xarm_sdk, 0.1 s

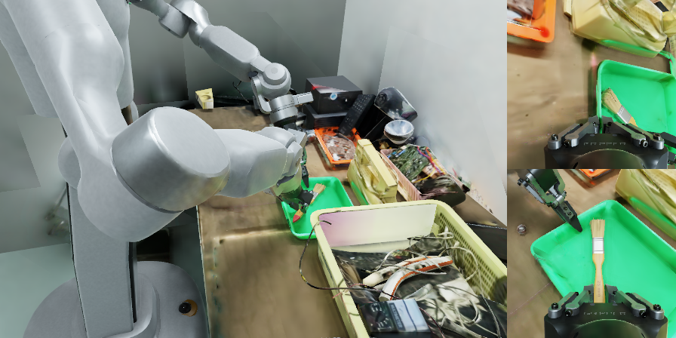R 437 -114 14, 40 39 -83, 70 -72 0, 17. L 488 -13 15, 19 -58 -80, -10 -82 57, 5. Camera 152 -798 600, 20 82 -54, 97 -23 0
right.set_servo_cartesian([436.6, -114.4, 13.8, -179.9, -33.6, 44.2])
right.set_gripper_position(142)
left.set_servo_cartesian([488.5, -13.5, 15.1, 144.6, -12.4, 1.5])
left.set_gripper_position(43)

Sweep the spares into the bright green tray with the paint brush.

right.set_servo_cartesian([434.2, -116.2, 10.8, -179.9, -33.0, 44.1])
right.set_gripper_position(0)
left.set_servo_cartesian([488.3, -16.0, 16.6, 143.9, -12.4, 1.5])
left.set_gripper_position(0)
